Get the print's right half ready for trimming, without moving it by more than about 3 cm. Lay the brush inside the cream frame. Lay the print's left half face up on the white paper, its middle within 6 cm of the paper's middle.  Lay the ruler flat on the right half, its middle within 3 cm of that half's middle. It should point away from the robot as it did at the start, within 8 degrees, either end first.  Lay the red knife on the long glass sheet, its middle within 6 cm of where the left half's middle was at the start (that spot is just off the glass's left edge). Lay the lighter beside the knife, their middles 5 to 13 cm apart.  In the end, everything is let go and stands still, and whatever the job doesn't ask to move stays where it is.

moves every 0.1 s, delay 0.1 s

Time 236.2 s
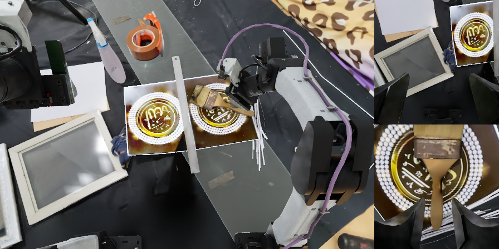C569 R538677341445580521534499594039 L435603309496576564600501505087

R505511494497500499500
R503508495
R501503498
hold
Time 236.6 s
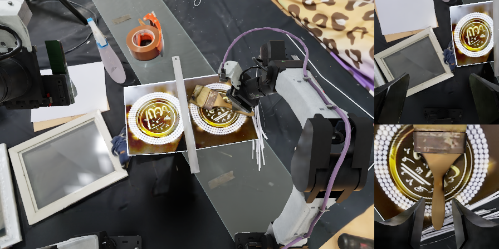C569 R539680340445581519534501594039 L435603309496576564600501505087

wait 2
R498505501
R495509503500502500500
R493513505
R491514506
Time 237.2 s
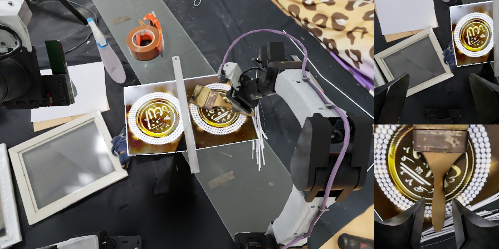C569 R539681340446582519534501594039 L435603309496576564600501505087

R491511507
R490507506
R488505505
R488505505
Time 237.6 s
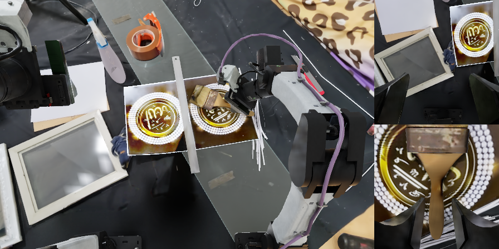C569 R539685341446582520535500594039 L435603309496576564600501505087

R488507504
R490506503
R491505503
R491504503
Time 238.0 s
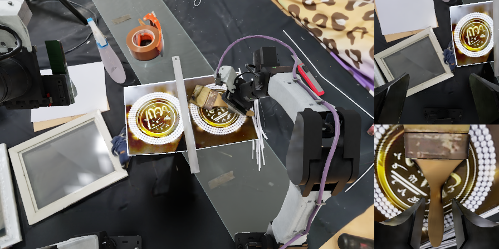C569 R537687342446582520535500594039 L435603309496576564600501505087

R491502502
R492501502
R492500501
R493500501
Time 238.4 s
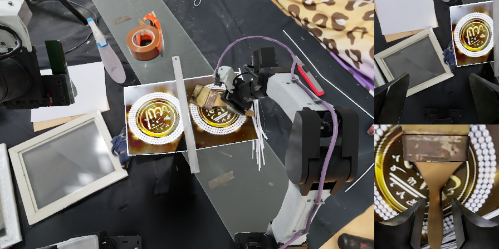C569 R537688342446582520535500594039 L435603309496576564600501505087

R493500501
R493500501
R494500501
R497500501
R499499501500501501461
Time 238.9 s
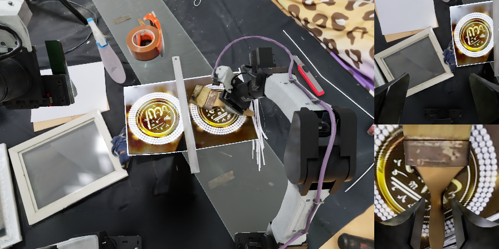C569 R535688342446582520536500593039 L435603309496576564600501505087

R500499500500501500461
R500500500500501500479
R500500500500500500480
R500500500500500500480
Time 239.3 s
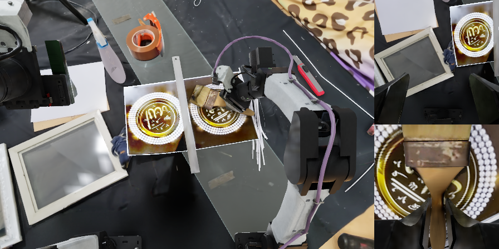C569 R535688342446582521537501593021 L435603309496576564600501505087

R500499500500500500480
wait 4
R500492500
R500486500
R500479500
R500472501
R500472501
R499475502
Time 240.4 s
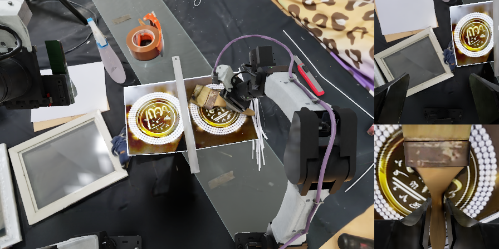C569 R535687342447582520537502593021 L435603309496576564600501505087

R499478501
R499478502
R499478503503499501490
R499478504503499501490
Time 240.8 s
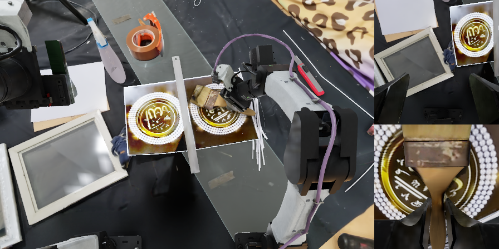C569 R535687342447583519537503593021 L435603309496576564600501505087

R499479504504499501490
R499483503503499501490
R499489502
R499495501
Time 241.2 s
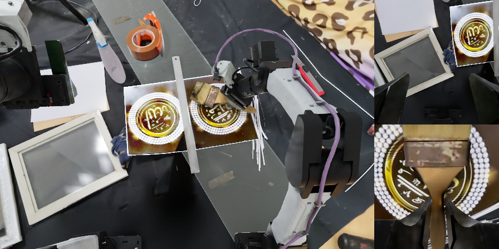C569 R535682343447582520537501593021 L435603309496576564600501505087

hold
R499502499
hold
hold
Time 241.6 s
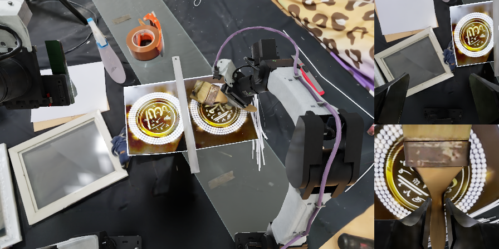C569 R535681343447582520537501593021 L435603309496576564600501505087

hold
hold
hold
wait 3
R501502499
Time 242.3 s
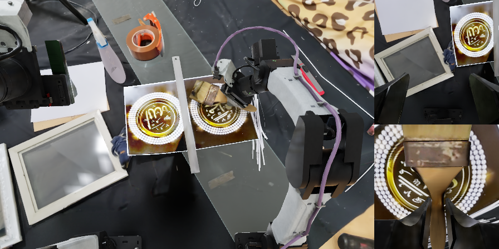C569 R535681343446582520536501593021 L435603309496576564600501505087

R500493499
R500484499
R492473497
R484464495502499500490
R471466489502499501490
R462470485502498502490
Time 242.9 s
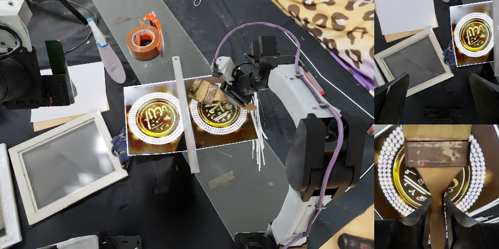C569 R533676342445581520535501594021 L435603309496576564600501505087

R458481483
R459493480498500502490
R460501480498501502490
R460502486
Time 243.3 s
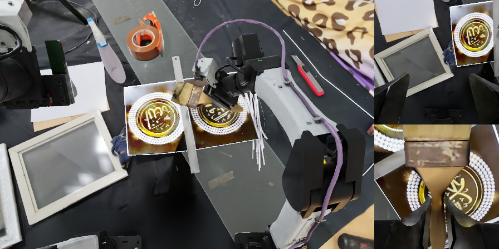C569 R519670335442580516529501596021 L435603309496576564600501505087

R460499489503502502490
R460495493504502502490
R461495494505502501490
R461496495505503501490
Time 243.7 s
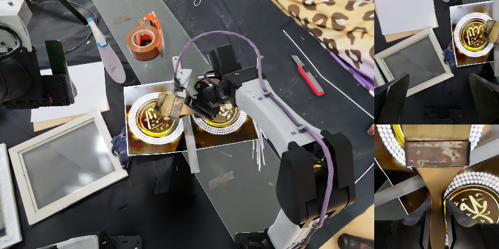C569 R505671327440579511524504597021 L435603309496576564600501505087

R462498494505503501490
R462497495505504501490
R462497496506504501490
R461496496506504501490
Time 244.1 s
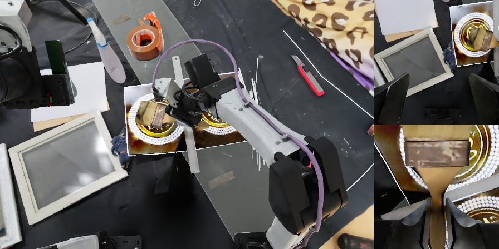C569 R492671320438578509520505598021 L435603309496576564600501505087

R460496496506504501490
R460496496506504502490
R459497497506504502490
R459498499506504502490
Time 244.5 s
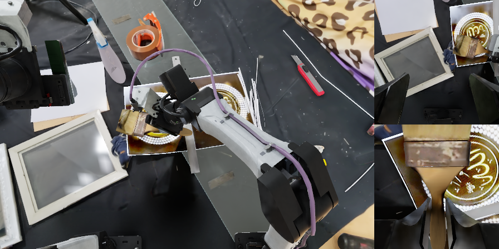C569 R479670314436577508516504599021 L435603309496576564600501505087

R457499500505504502490
R455500501505504502490
R453502503506505503490
R453505503505505503490
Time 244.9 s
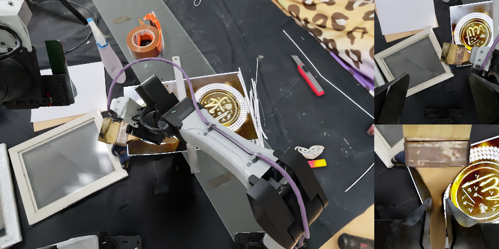C569 R467669307435575506512503599021 L435603309496576564600501505087

R453505502505505502490
R451503504505504503490
R450502503506504503490
R450503502506504504490
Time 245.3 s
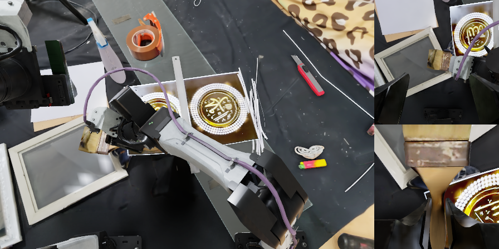C569 R454669301434575504509502600021 L435603309496576564600501505087

R451504501505505503490
R450504501505505504490
R450504502505505504490
R450504501505504504490
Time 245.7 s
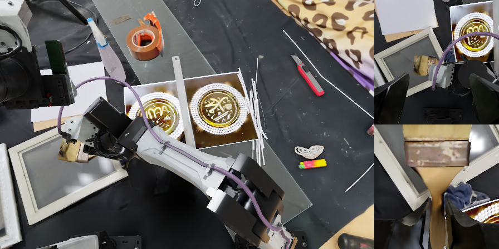C569 R441670295432573503506501600021 L435603309496576564600501505087

R449505500505504503490
R450507499504504503490
R452511497503504501490
R456516495502505499490
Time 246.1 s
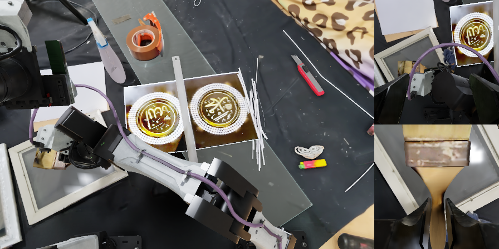C569 R426668291429570502502499600021 L435603309496576564600501505087

R471517500502506497490
R481527502500506493490
R487532505498506490490
R488533507499507490490
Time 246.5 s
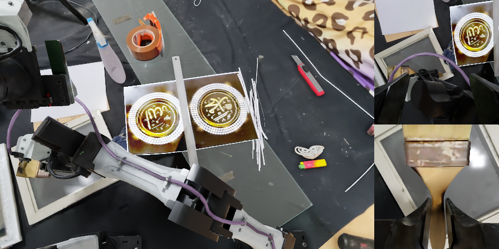C569 R416670287429571500499499600021 L435603309496576564600501505087

R495537505499507490490
R501536502499506490490
R501532504500506493490
R499525507501506495490
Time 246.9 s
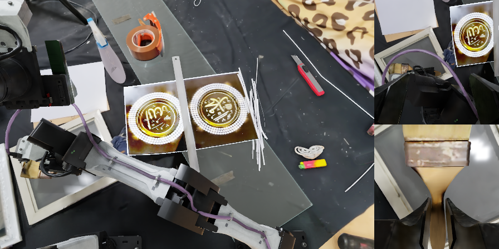C569 R414677287435576499500501600021 L435603309496576564600501505087

R498522508502506497490
R497523508502506497490
R497524508502506498490
R497526508502506498490
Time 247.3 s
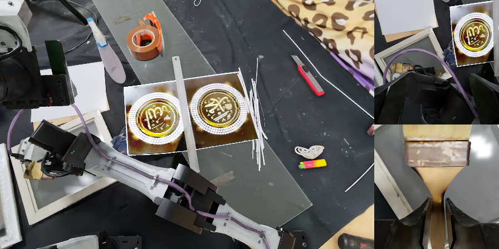C569 R415679286436577498500502600021 L435603309496576564600501505087

R497526508502506498490
R497528508502506498490
R496527508503506499490
R496526509503506499490
